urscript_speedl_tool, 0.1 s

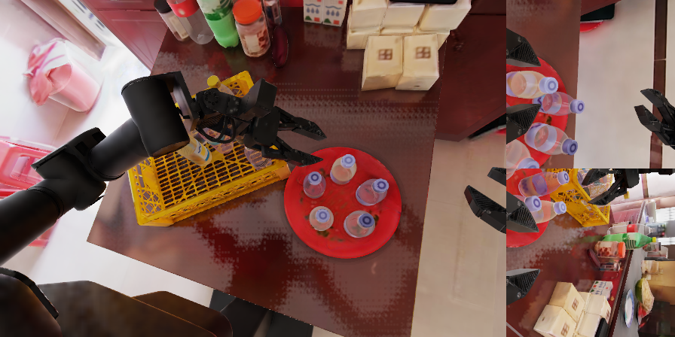R 292 487 81, -53 39 75, 82 0 58, 46. L 25 521 178, 80 57 -18, -21 -1 -98, 46. Camera 731, -22 94 26, 97 22 0

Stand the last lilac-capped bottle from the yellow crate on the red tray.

speedl(in_tool([0.000, 0.000, 0.000, 0.00, 0.00, 0.00]), a=5) # right
rq_move(141) # right
speedl(in_tool([-0.113, -0.061, -0.261, -0.15, 0.02, 0.08]), a=5) # left
rq_move(141) # left
